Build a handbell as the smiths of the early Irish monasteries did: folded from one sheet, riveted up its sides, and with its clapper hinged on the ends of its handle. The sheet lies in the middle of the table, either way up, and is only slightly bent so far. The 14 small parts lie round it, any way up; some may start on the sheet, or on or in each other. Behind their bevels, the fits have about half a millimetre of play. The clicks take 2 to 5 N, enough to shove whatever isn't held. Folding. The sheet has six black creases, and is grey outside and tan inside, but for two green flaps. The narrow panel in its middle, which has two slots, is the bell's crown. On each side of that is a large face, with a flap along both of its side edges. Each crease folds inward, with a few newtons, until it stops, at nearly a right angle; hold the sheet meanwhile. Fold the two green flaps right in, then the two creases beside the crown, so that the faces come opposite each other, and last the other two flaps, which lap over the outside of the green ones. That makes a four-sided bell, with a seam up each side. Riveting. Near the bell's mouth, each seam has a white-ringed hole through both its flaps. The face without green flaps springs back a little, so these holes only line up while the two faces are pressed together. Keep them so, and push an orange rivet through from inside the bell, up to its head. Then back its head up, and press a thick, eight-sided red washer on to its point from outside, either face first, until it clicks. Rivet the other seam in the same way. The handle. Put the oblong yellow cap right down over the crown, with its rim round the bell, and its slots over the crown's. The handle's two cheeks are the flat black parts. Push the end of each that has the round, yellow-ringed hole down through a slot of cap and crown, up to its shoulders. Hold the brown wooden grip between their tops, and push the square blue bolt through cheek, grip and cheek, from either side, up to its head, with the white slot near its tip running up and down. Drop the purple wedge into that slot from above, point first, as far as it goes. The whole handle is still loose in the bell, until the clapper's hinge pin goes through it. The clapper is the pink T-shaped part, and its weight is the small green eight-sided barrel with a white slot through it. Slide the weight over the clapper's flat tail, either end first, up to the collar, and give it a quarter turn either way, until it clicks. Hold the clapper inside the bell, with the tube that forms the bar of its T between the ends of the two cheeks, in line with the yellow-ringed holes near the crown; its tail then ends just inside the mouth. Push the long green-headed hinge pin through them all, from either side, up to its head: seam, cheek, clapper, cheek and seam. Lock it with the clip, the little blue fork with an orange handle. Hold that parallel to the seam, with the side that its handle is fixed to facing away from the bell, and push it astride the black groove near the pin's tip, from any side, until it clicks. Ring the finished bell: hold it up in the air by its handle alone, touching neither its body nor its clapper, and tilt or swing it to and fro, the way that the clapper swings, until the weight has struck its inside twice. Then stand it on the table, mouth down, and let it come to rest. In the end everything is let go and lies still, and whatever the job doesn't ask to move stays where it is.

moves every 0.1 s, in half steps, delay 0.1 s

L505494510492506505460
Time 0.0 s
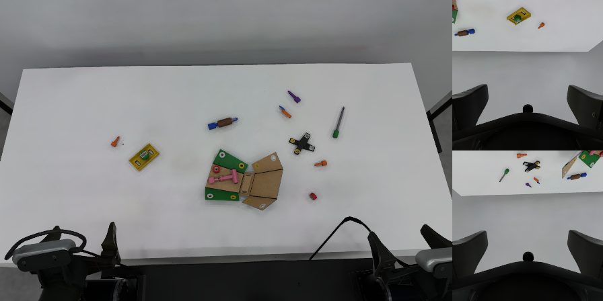C568 R578660274487543589401492489100 L430663274491549587400499490100

L509488520487514509460
L516480539480522513460
L521472552476528515465
L527474562476532518478
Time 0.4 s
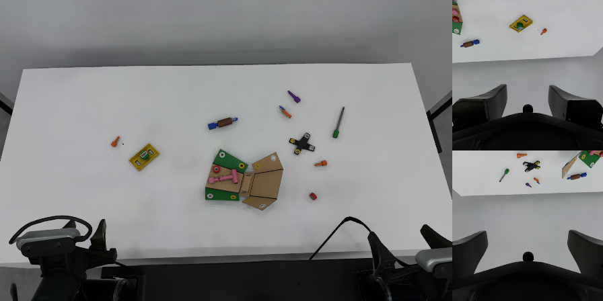C568 R578660274487543589401492489100 L431663277495557582400493498045

L531476570476534518493
L535486575477534521500
L538492577478534519500
L543500577478534519500
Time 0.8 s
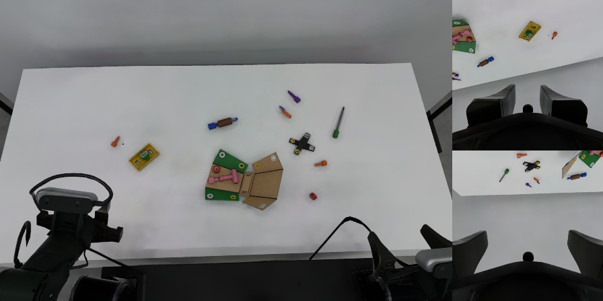C568 R578660274487543589401492489100 L435661287503570571403484519030

L546506577479534518500
L535504556486524510500
L538510553488524511500
L546518558486526510500
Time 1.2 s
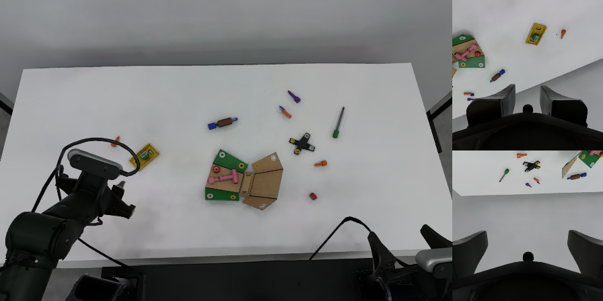C568 R578660274487543589401492489100 L440663297505579560410478537030

L542516553487522509500
L545522552487524509500
L548530555486526510500
L545526548489524510500
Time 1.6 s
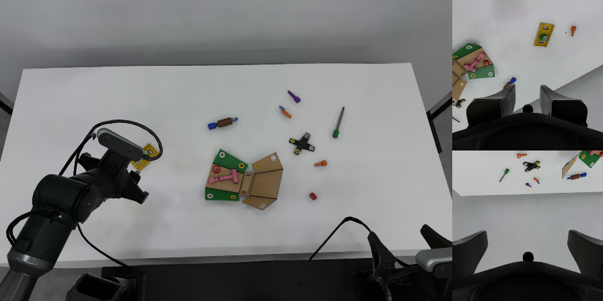C568 R578660274487543589401492489100 L446667305507586550417477551030

L550532549487524509500
L552540548486526510500
L552540545487524509500
L554546542487526509500
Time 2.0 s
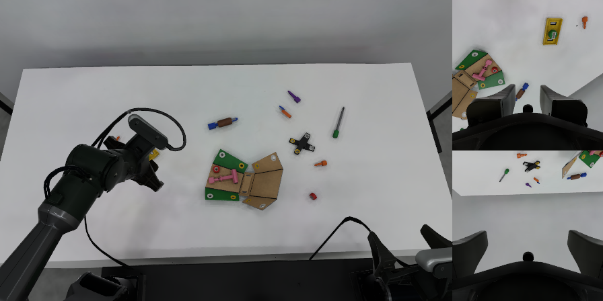C568 R578660274487543589401492489100 L454675313508592539428478566030

L555552540487526509500
L554554537487526509500
L555558533487524509500
L556562531487524509500
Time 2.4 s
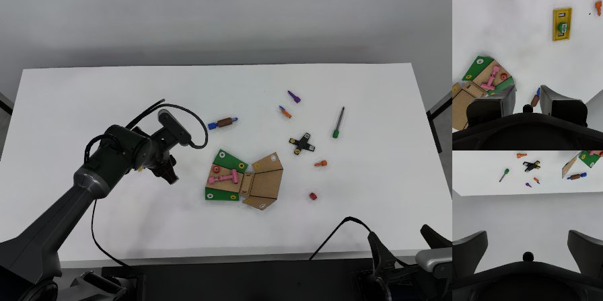C568 R578660274487543589401492489100 L461683318507595531438480576030

L557564530487524509500
L539544520492518505500
L538544515492518505500
L541554514492520505500
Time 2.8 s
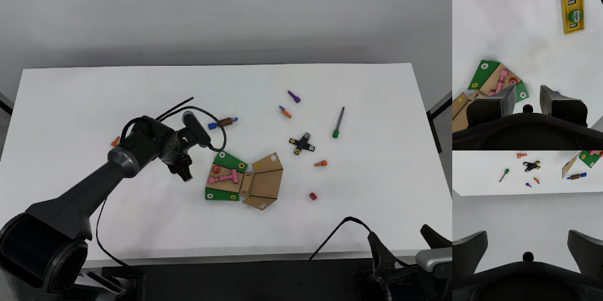C568 R578660274487543589401492489100 L467693321505597522448483584030

L550568515488522507500
L539550513492516505500
L538552508492516505500
L539558506492518505500
